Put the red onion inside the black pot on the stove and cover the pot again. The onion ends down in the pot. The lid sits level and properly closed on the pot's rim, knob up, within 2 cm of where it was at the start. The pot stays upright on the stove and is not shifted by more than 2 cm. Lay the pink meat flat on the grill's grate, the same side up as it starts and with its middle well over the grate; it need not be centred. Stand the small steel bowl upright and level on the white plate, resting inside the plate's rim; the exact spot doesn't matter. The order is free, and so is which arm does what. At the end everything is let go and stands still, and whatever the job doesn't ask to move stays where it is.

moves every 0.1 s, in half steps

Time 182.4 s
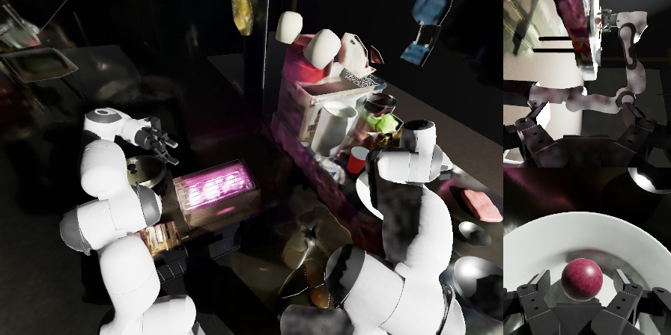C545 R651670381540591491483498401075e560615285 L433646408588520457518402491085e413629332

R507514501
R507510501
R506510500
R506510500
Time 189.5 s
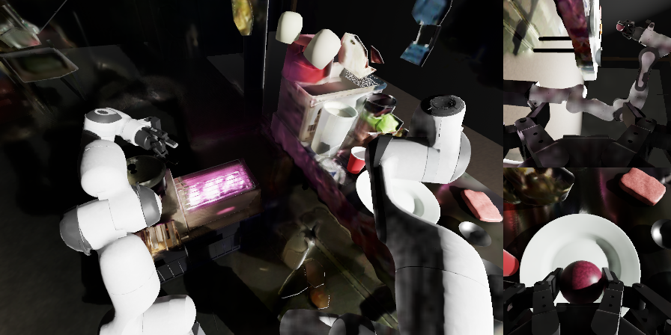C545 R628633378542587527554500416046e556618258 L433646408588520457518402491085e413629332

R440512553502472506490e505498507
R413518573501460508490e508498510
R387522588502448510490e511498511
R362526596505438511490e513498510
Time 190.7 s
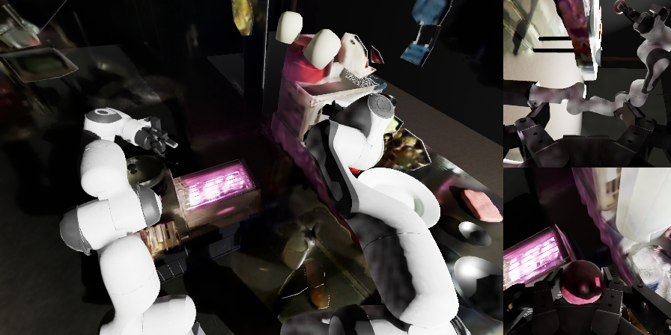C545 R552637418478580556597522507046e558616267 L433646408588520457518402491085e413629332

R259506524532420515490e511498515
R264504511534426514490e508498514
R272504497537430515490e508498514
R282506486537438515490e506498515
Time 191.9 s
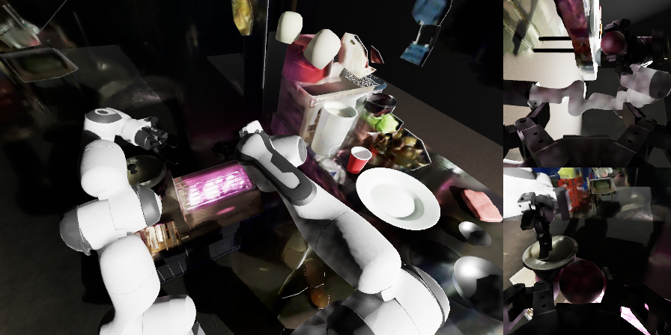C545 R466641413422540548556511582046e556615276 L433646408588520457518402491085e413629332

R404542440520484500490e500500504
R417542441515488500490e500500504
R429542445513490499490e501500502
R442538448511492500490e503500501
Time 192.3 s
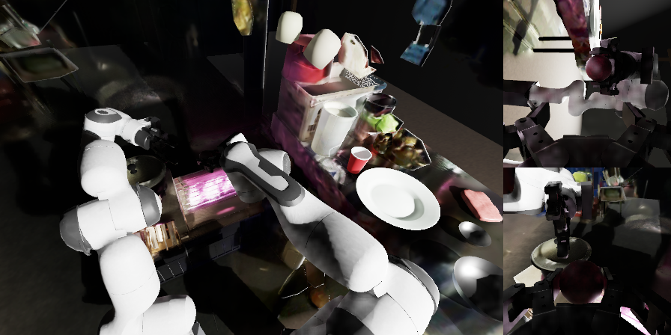C545 R455646408419536546551505586046e555615278 L433646408588520457518402491085e413629332

R453532455510492498490e502500499
R464526461508494499490e504500498
R475518467506496498490e505500496
R485512474e507500495
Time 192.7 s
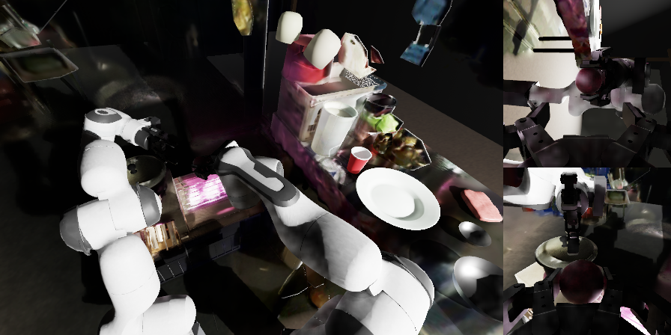C545 R449650404418534546549500587046e555615278 L433646408588520457518402491085e413629332

R488506477
R491504478
R492504480
R491504478
R491504478
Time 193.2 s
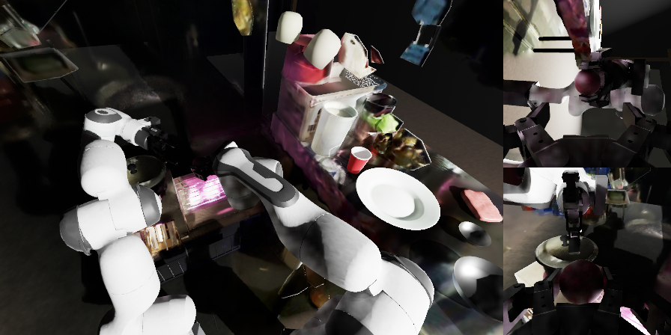C545 R449651403418534546549500587046e555615278 L433646408588520457518402491085e413629332

R492502482
R496500486
R502498490
R507496495
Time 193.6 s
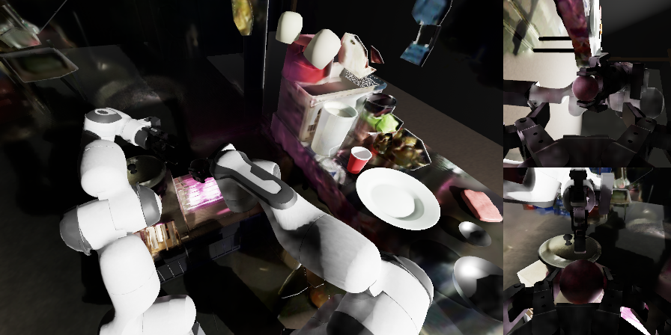C545 R447651401418535545548500588046e555615278 L433646408588520457518402491085e413629332

R507496497
R504496498
hold
hold
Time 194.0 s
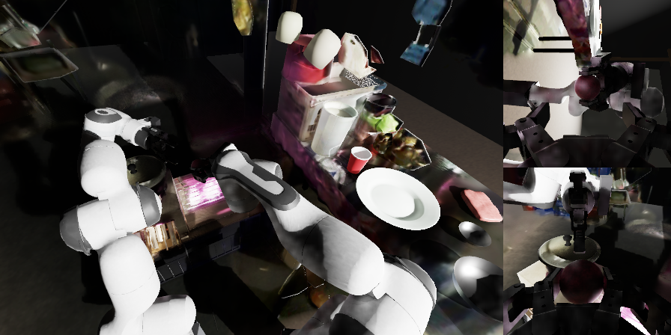C545 R448651401418534546548500587046e556615278 L433646408588520457518402491085e414628332

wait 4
L527506487
L555510475
L556510473
L569510463
L569510458
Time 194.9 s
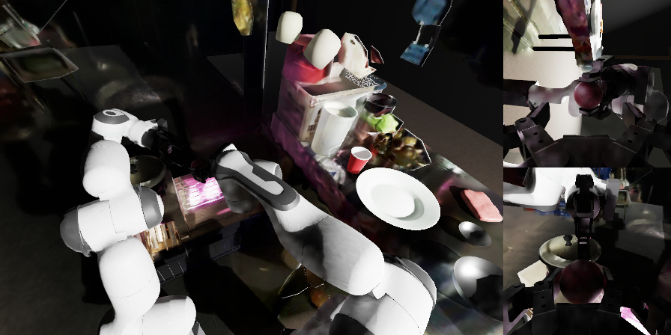C545 R448651401418534546548500588046e556615278 L438647407587520456519402492085e416627330

L566510455
L560508456
L544506460
L537508465
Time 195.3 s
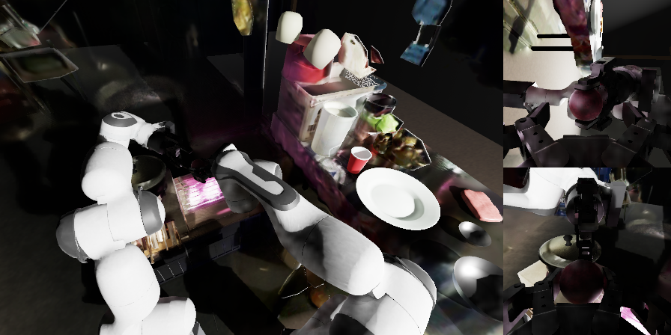C545 R448651401418534546548500588046e556615278 L446648404587520455519402492085e419624325

L532508467
L529510471
L530510473
L530508473
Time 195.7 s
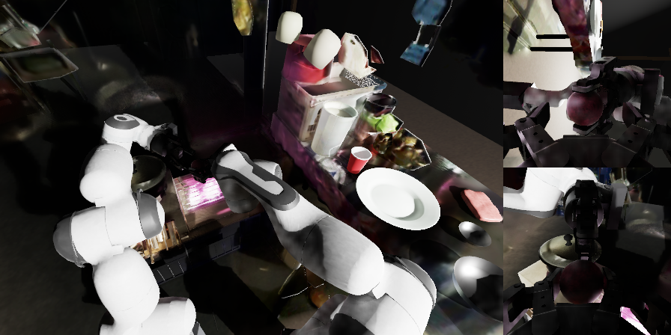C545 R448651401418534545548500588046e556615278 L449649402587520456518402492085e420622322

L530508473
L528508473
L522508476
L518506480
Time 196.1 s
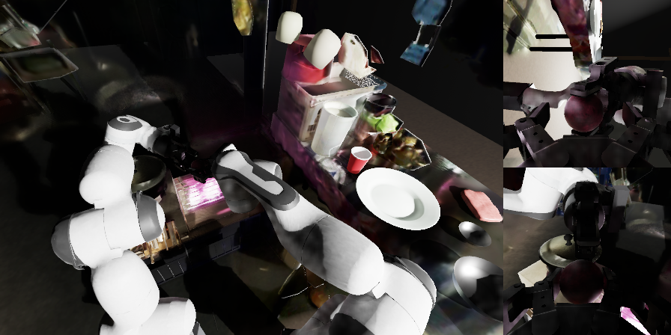C545 R448651401418534545548500588046e556615278 L452649401587520456518402492085e420621320

L512506482
L510506483
L510506483
L510504483
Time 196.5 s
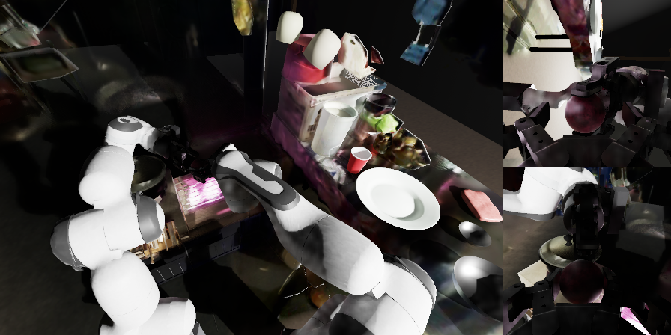C545 R448651401418534545548500588046e556615278 L452650400588520456518402492085e420621319

L509502485
L506500489
L501500493
hold
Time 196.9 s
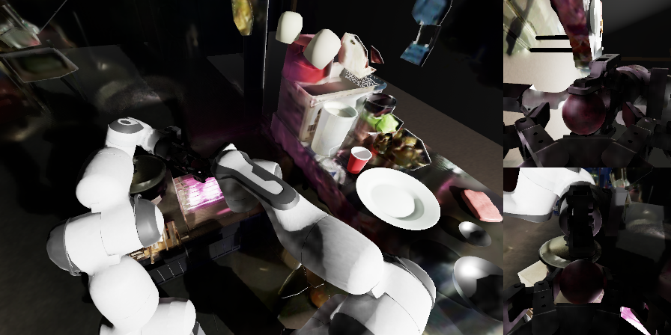C545 R448651401418534545548500588046e555615278 L454650398588520457518402491085e421620316

L496502502
L497502503
L500502504
L500500504
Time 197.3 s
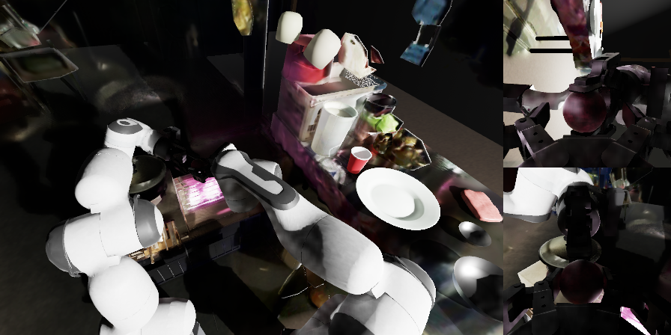C545 R448651401418534545548500588046e555615278 L453650398588520457518402491085e421620316

L500500504
L500500504
L498500505
L498500505500500500460
L498500505500500500460
L498500505500500500460
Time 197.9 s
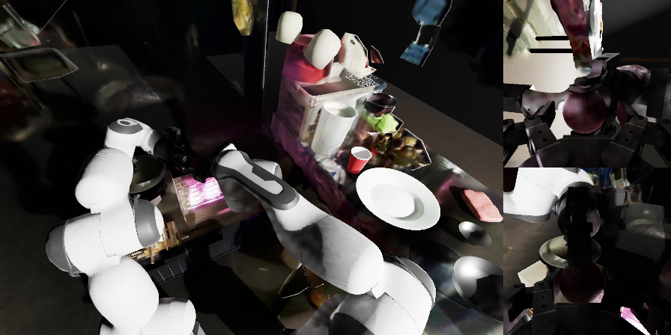C545 R448651401418534545548500588046e555615278 L453650398588520457518402491068e421620316

L500500504500500500460
L500500504500500500460
L500500504500500500460
L501498502500500500460
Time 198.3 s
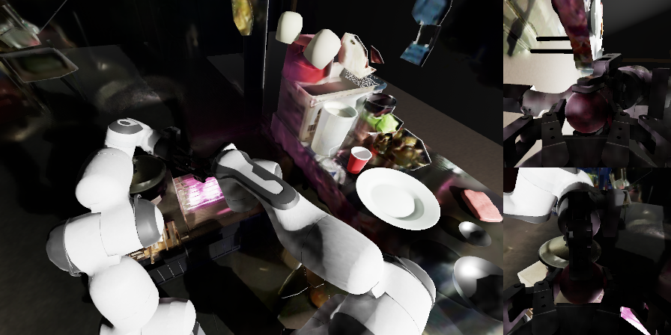C545 R448651401418534545548500588046e555615278 L453650398588520458519402492046e421620316

L500496500500500500460
L500498500500500500460
hold
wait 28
R501502497498500501520
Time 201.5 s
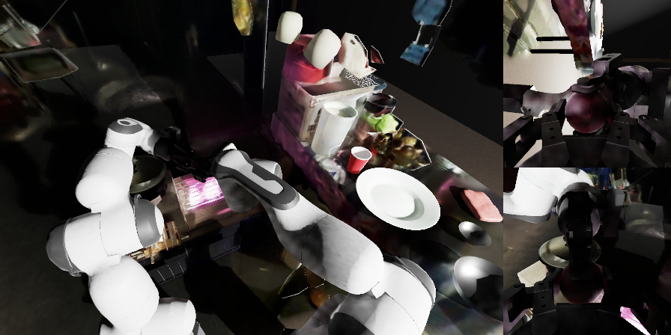C545 R448651401418534545548500588046e555615278 L453650399588521458519402491046e421620316

R501502497498500501520
R501502497498500501520
R503498503500500500512
R505488507
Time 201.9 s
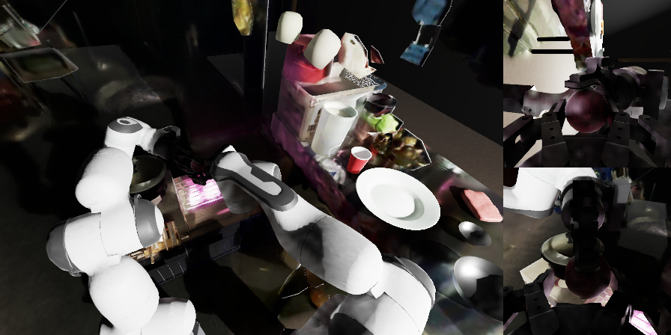C545 R447653400418536544547501588066e555615278 L453650399588521458519402491046e421620316

R506486508
R506486508
R506486508
R503488507
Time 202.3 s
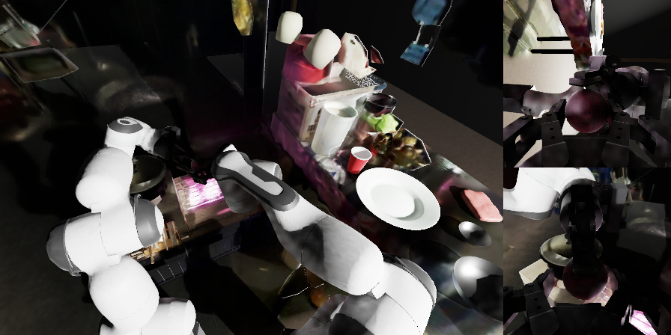C545 R448651401418535545548500588066e556615278 L453650399588521458519402491046e421620316

R500494504
hold
hold
L473494509
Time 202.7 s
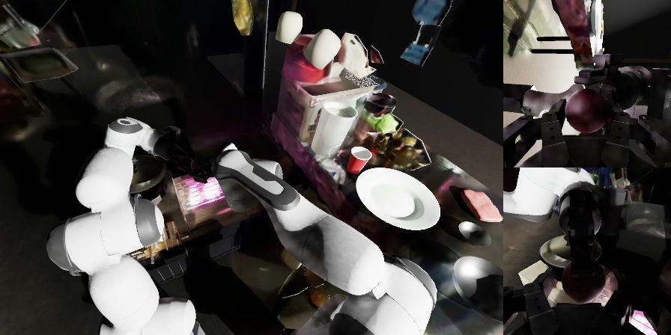C545 R448651401418534545548500588066e556615278 L453650399588521458519402492046e421620317

L446488522
L434484529503500501490
L417486534504502505490
L411488535506502510490
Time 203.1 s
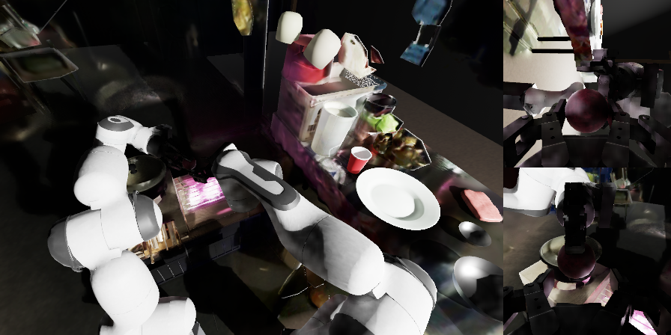C545 R448651401418534545548500588066e556615278 L444648401589521458519402492046e418622320

L404492535510504513490
L423496530510504513490
L419506518513506521490
L414514507515508526490
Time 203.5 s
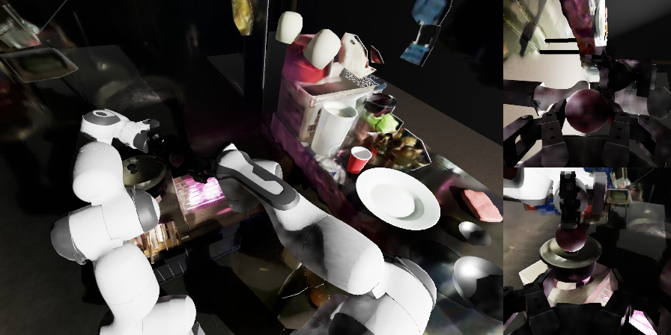C545 R448651401418535545548500588066e556615278 L432647404588526460524403489046e415625325

L402518499518510534490
L422514500516508528490
L419514497517508530490
L415518494520508533490
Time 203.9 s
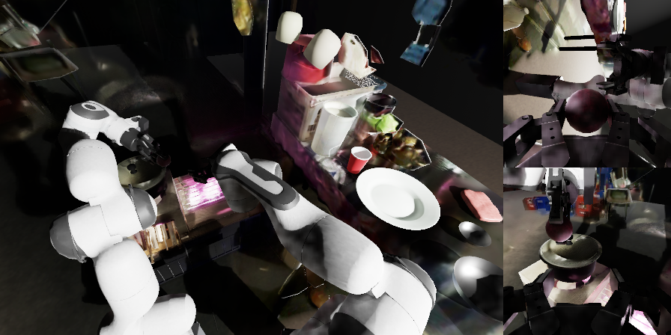C545 R448651401418535545548500588066e555615278 L421649403583539460535408482046e412626327

L409522490521508535490
L402520489522508538490
L396520489522508538490
L401518491522508538490
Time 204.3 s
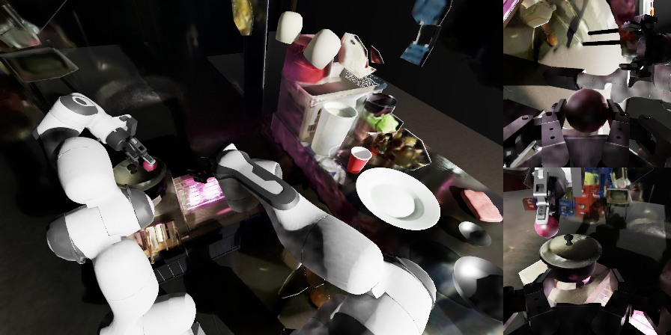C545 R448651401418535545548500588066e555615278 L407652399574555462549417474046e411626327

L400518494525506539490
L399520496526506541490
L405518496525506539490
R474506506499504498500 L403514490525506539490
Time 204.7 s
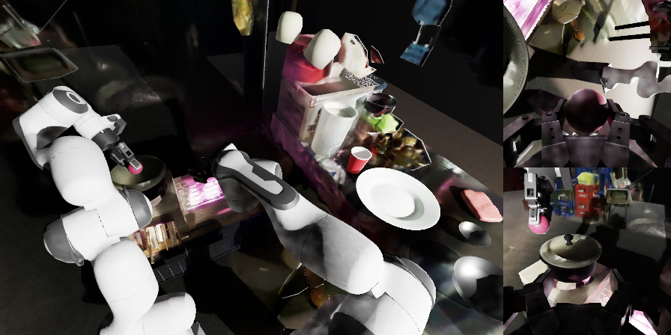C545 R448651401418535545548500588066e555615278 L394655398563570467562429466046e410626326

R447514513498506494500 L400510488525506539490
R432518518495508493500 L405508485524506538490
R415524524494510492500 L407508484524508538490
R408526529494512490500 L408510482523508536490
